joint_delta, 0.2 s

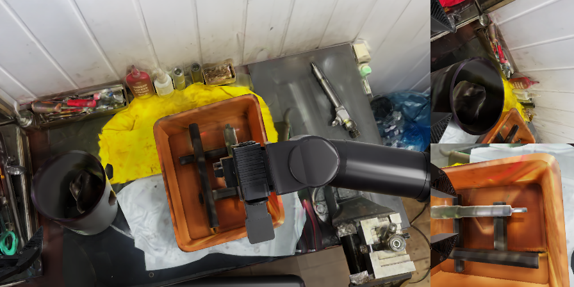R joints -70 -27 86 -109 41 -21 84, 379 19 123, 28 6 -96, -21 98 1, 51. L joints 33 8 59 -139 1 41 -76, 267 441 192, 74 -30 -60, -40 -92 -2, 103. Camera 170 65 1073, 26 0 -97, 0 -100 0

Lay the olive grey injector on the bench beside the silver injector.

R498502500503499499502501
